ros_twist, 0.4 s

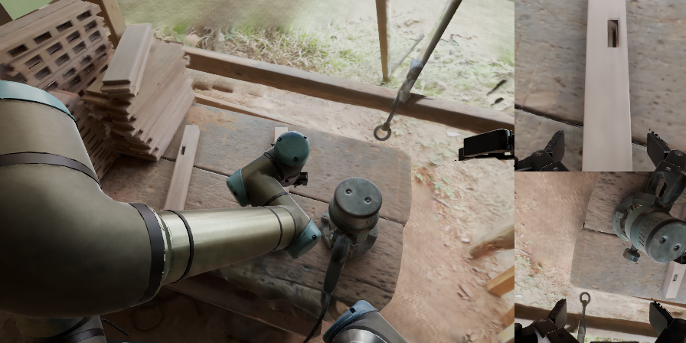R 369 -368 418, 47 -1 -88, 3 100 1, 87. L 528 -48 44, 31 0 -95, 3 -100 0, 87. Camera 75 -2 761, 57 4 -82, 7 -100 0

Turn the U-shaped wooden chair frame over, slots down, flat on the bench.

right_twist: {linear: {x: 0.000, y: 0.000, z: 0.000}, angular: {x: 0.00, y: 0.00, z: 0.00}}
right_gripper: {position: 0.087}
left_twist: {linear: {x: 0.013, y: 0.001, z: -0.042}, angular: {x: 0.00, y: 0.00, z: 0.00}}
left_gripper: {position: 0.038}
